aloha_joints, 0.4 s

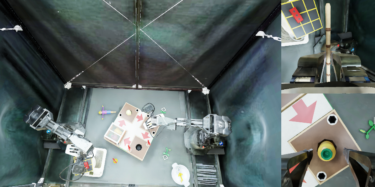R joints -9 -2 24 -14 58 59, 92 -119 122, 23 12 -97, 49 -87 0, 55. L joints -27 -11 12 -15 117 60, -122 316 264, 1 51 -86, 2 86 51, 6. Camera -220 -21 1244, 43 -1 -90, 3 -100 3
[-0.469, -0.199, 0.206, -0.263, 2.039, 1.047, 0.10, -0.158, -0.028, 0.426, -0.239, 1.011, 1.028, 0.92]

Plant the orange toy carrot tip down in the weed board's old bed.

[-0.469, -0.199, 0.206, -0.263, 2.039, 1.047, 0.00, -0.162, 0.003, 0.438, -0.244, 0.967, 1.027, 0.94]
